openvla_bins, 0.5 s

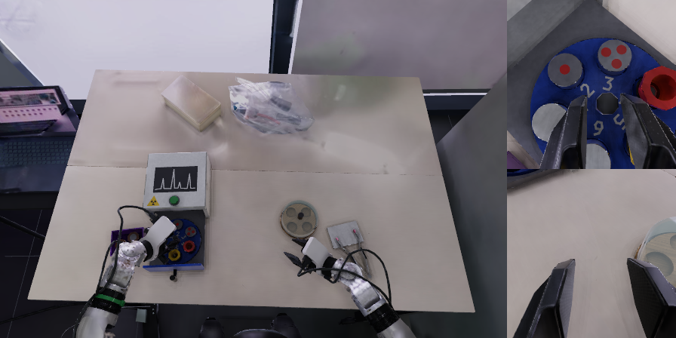R 104 215 924, -75 -27 60, 56 -74 37, 38. L -221 193 941, 44 -9 89, 73 61 -30, 24. Camera 985, 0 -43 -90

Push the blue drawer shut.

128 128 128 128 128 128 118 120 121 88 147 141 119 75
